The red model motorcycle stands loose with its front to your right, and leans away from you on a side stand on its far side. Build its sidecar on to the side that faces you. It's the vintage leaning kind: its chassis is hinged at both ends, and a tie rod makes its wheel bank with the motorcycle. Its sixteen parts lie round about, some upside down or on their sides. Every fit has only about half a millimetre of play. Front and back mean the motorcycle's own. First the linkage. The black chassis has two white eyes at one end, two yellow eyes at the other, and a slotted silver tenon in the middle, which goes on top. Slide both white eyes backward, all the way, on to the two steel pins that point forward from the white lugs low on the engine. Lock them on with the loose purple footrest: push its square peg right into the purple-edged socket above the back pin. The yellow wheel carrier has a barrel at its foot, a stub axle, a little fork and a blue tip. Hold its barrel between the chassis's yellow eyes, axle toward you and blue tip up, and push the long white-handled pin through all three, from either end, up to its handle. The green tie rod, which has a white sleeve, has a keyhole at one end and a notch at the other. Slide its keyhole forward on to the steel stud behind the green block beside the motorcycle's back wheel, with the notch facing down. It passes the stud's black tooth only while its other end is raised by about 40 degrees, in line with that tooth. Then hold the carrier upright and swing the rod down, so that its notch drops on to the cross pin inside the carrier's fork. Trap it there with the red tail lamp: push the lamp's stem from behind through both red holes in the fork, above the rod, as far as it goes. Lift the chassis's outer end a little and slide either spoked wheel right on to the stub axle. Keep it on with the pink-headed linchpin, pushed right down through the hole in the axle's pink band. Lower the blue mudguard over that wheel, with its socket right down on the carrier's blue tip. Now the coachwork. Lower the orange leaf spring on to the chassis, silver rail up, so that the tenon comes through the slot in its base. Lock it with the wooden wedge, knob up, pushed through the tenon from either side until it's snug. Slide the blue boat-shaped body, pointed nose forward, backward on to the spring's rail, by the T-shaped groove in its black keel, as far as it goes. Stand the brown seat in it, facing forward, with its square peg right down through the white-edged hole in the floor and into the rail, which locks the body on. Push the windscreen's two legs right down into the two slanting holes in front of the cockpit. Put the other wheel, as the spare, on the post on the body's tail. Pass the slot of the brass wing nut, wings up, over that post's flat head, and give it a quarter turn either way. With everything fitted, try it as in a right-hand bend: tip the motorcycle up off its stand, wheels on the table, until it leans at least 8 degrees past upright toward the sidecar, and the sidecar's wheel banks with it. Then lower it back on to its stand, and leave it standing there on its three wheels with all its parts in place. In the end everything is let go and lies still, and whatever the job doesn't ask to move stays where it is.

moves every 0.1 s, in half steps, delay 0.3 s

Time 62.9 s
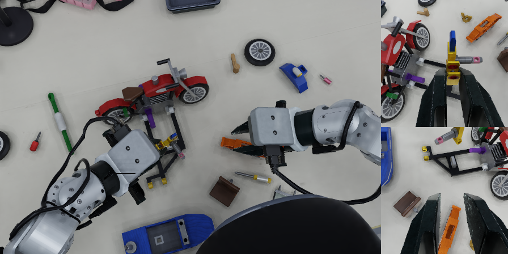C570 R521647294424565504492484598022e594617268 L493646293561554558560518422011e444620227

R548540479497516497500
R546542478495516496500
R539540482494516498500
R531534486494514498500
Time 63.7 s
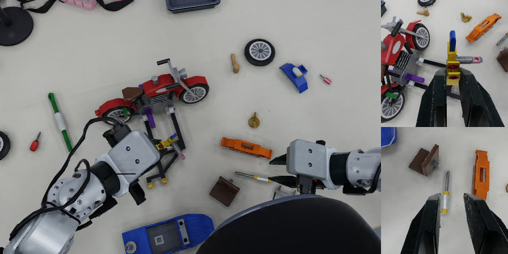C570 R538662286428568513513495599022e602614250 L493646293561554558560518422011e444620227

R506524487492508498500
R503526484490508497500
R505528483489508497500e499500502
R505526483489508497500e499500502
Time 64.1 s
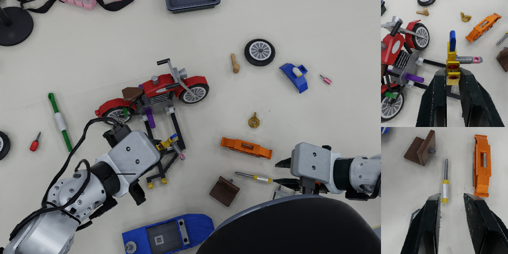C570 R540664286430569516518496598022e602615248 L493647293561554558560517422011e444620227

R503522482490506499500
R499514483491504502500
R503512484492502500500
R502508486494500500500
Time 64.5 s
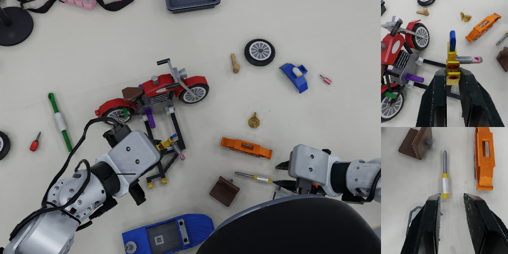C570 R541668286432571518522497597022e602616248 L493647293561554558560517422011e444620227

R500508485494500500500
R500508485494500500500
R501508484494498500500
R500506487
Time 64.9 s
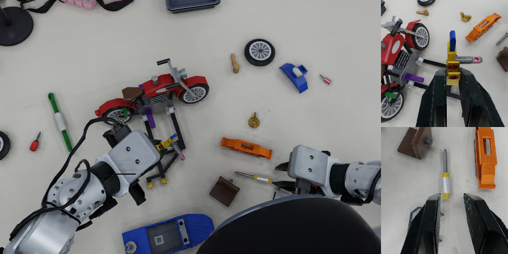C570 R541668286432571518524498597022e602616248 L493647293561554558560517422011e444620227

R498502491
R501502496
hold
hold
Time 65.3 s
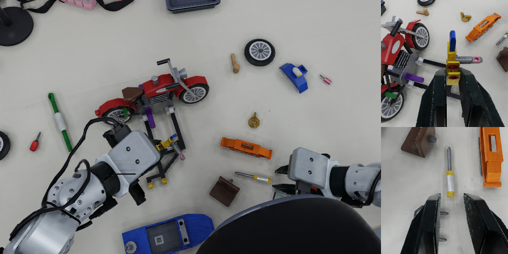C570 R541669285432571517524500597022e602616248 L493647293561554558560517422011e444620227

hold
hold
R491508502
R486514504
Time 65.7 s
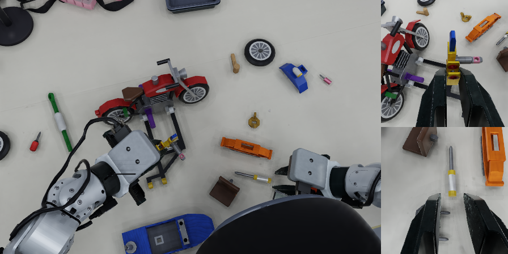C570 R541669284432571516523500597022e602616248 L493647293561554558560517422011e444620227

R484520506
R493518502
R494516500
R494514500
R490514505
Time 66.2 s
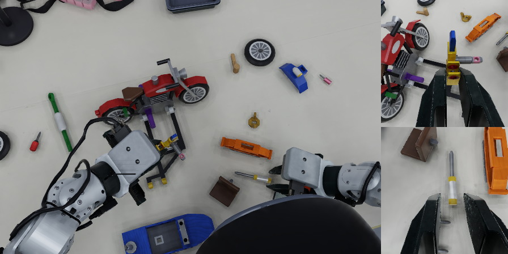C570 R538671285431570516523501597022e601619249 L493647293561554558560517422011e444620227

R491514503
R491516503
R495512503
R499506502
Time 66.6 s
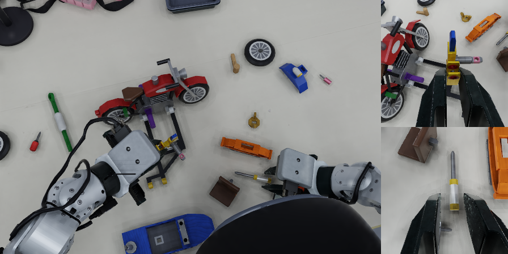C570 R537673285431571515523501597022e600621250 L493647293561554558560517422011e444620227

hold
hold
hold
hold
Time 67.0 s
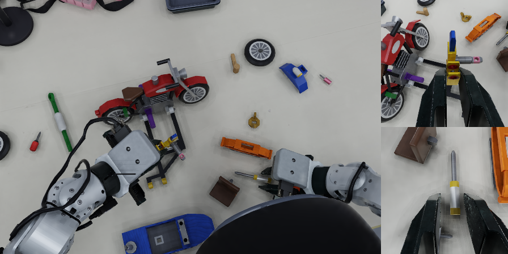C570 R536674285431571515523501597022e599623251 L493647293561554558560517422011e444620227

R499500502500500500477
R499500502500500500477
R499500502500500500490
R500500500500500500492
R500500500500500500492
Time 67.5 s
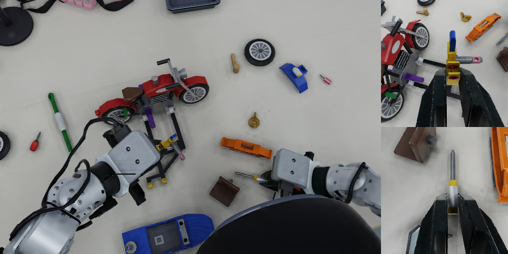C570 R536674285431571515523501597009e599623251 L493647293561554558560517422011e444620226

R500500500500500500492
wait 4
R500480500 L494504486508512500490
R500460500 L490506472518524503490
R498462499 L480518461525530506490
R496478501 L480526456527530506490
R496492501 L481530459524524505490
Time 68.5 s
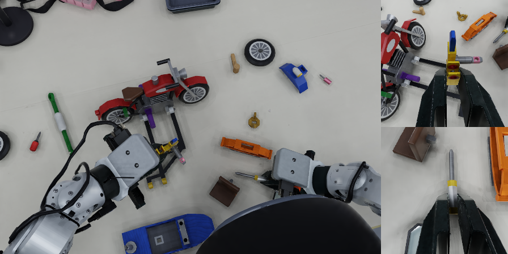C570 R536673285432572516523500597008e599623251 L493648290563554556557517420011e444620224

R498496501 L484528468521520506490
R498496501 L486528477519518506490
R498496501 L489528480513516504490
L491528481510512503490
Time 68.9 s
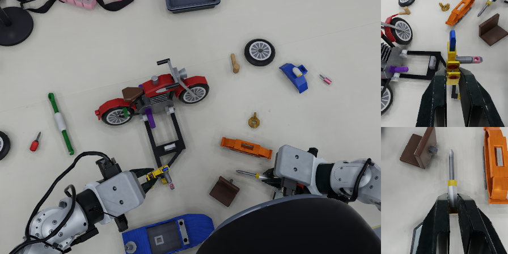C570 R536670286432572516523501597008e600621251 L489654282570549552544528415011e445620215

L494522484506510502490
L497520489506508500490
L498518493504506499490
L499518496504506501490
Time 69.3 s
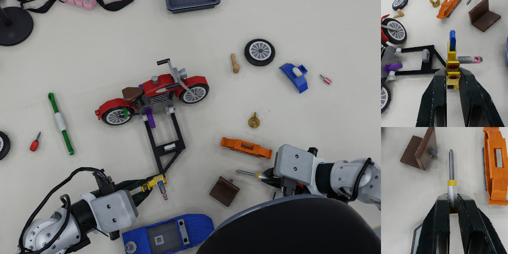C570 R536670286432571515523501597008e600621251 L487659279572547550536536414011e447622213

L499518496504506501490
L499516496504506501490
L499514496
L501508498
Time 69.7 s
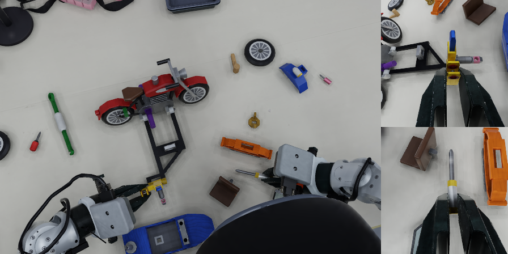C570 R536670286432571516523501597008e600620251 L486662278574546549533539414011e448624213

L502504499
hold
hold
hold
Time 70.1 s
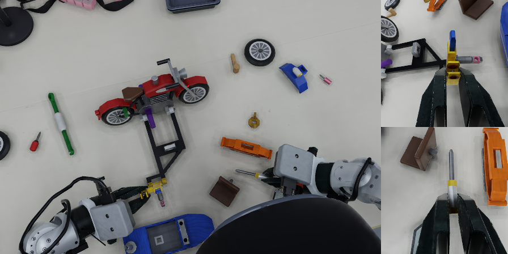C570 R536670286432571516523501597008e600620251 L486664278574546548531540414011e448626214

L502502501
L502504501502502501490
L501506502
L499506502
L499504502
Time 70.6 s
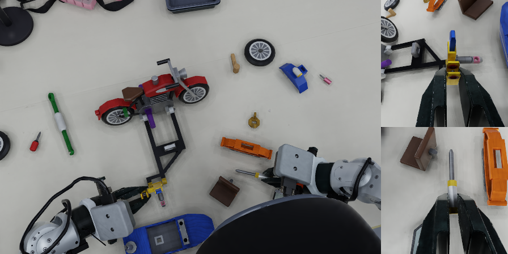C570 R536670286432571516523501597008e600620251 L486664278575546548531540414011e448626214

hold
L500502500
L500502500
L499502502
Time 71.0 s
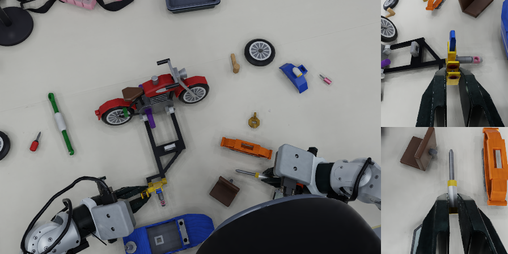C570 R536670286432571516523501597008e600620251 L486665278575546548530541414011e449627214

L499502502
L499504502
L500504500
L499506502
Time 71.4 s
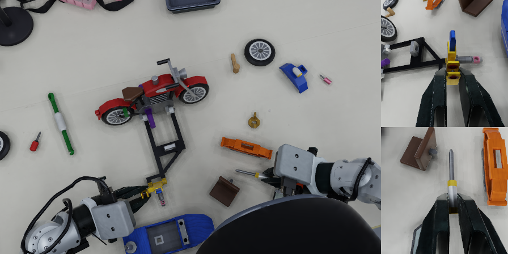C570 R536670286432571516523501597008e600620251 L486666278575546548530541414011e449627214

L499506502
L499508504
L499512504
L499512504
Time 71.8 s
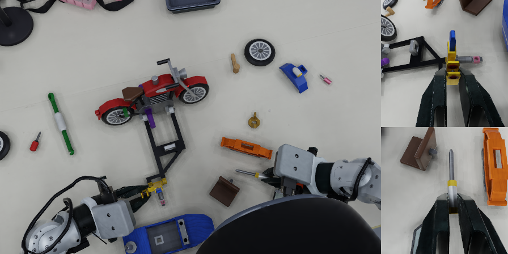C570 R536670286432571516523501597008e600620251 L486666278575546548530541414011e449628215

L499508502
hold
hold
hold
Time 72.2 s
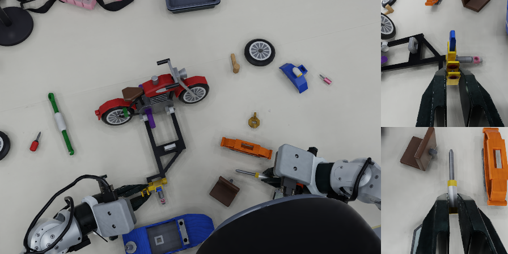C570 R536670286432571516523501597008e600620251 L486668279575546548530541414011e449629216

R487464502504484499492
R475430505506470500492
R450432506506462500492
R436454506504464499492
R448484499501474498492
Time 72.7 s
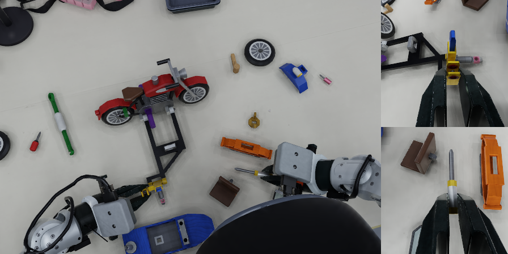C570 R534666287431571514518498598008e599620254 L486668279575546548530541414011e450629216

R454516493495476494492
R446532498498474493492
R443534510504474495492
R453550505502476492492
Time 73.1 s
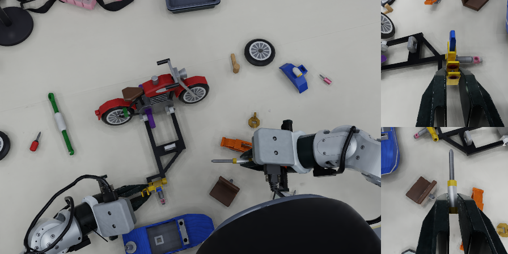C570 R524656289428569503497492600008e595620266 L486668279575546548530541414011e450629216

R461556503502480492492
R463552504506482495492
R474542505506486495492
R480536502505488497492
